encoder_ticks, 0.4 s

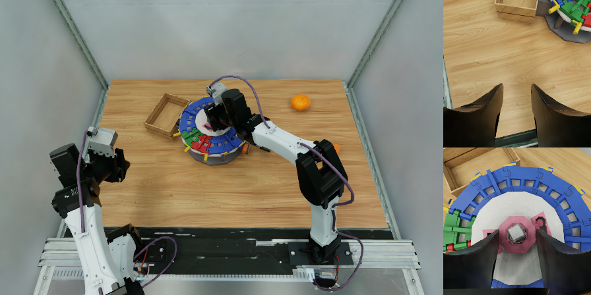R joints 37 112 87 -3 -2 -1, 445 48 151, 66 57 -49, 65 -76 0, 50. L joints 27 41 50 -48 33 25, 223 327 217, 82 -19 -54, -23 -97 -1, 39. Camera -142 -3 941, 50 2 -86, 2 -100 -2
2468,3322,3038,2014,2020,2032,50,2351,2513,2617,1499,2427,2332,39

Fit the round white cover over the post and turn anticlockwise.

2469,3331,3014,2041,2026,2034,34,2351,2513,2617,1499,2427,2332,40
